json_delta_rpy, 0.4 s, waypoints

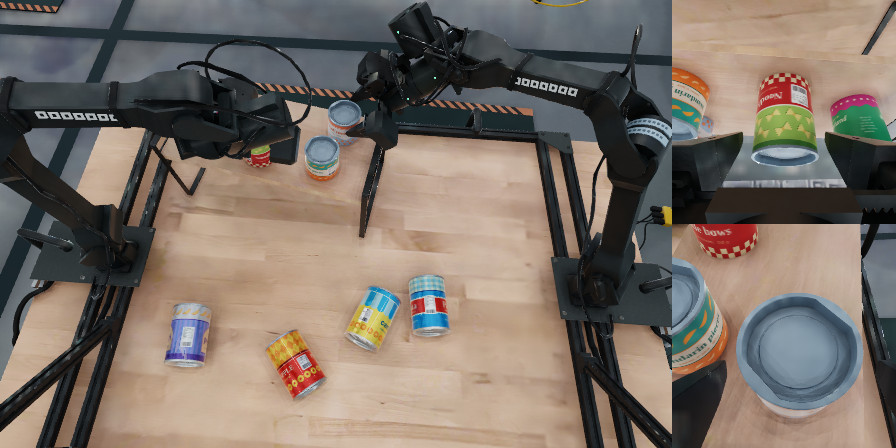R 249 15 199, 3 72 -69, 100 -4 0, 79. L 168 189 217, 63 -6 -78, 10 100 0, 79. Camera -283 20 810, 45 2 -89, 7 -100 2

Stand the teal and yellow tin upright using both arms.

{"right": {"position": {"x": -0.8, "y": -11.9, "z": 27.8}, "rotation": {"roll": 0.1, "pitch": 0.0, "yaw": 0.3}, "grip": 1.00}, "left": {"position": {"x": -40.8, "y": -21.1, "z": 38.1}, "rotation": {"roll": 0.9, "pitch": 5.5, "yaw": -3.0}}}
